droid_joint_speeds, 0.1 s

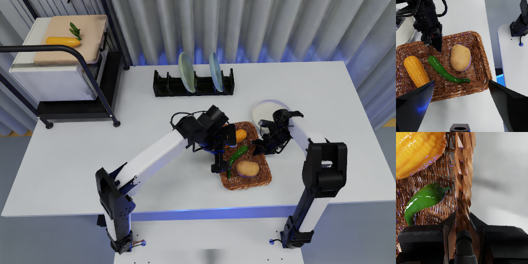R joints 1 108 75 -61 -29 -9, 321 -213 48, -8 49 -87, 12 -86 -50, 9. L joints -51 106 107 -64 19 38, 242 -75 210, 1 -53 -85, -100 3 -4, 82. Camera -102 19 947, 51 1 -86, -2 -100 -2

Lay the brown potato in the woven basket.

[0.02, 0.01, -0.08, 0.11, 0.04, 0.05, 1.00, 0.01, 0.00, 0.02, -0.02, 0.00, 0.01, 0.07]
